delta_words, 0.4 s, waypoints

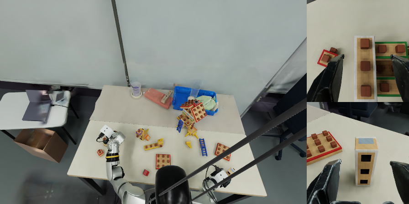R 438 914 260, 84 27 47, 49 -1 -87, 55. L -267 890 463, -61 71 35, 51 1 86, 49. Camera 1016, 2 75 66, 100 -3 0

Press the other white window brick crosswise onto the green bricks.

R right 14 down 4 away 4 tipaway 0 open 1 L tipaway 0 open 1
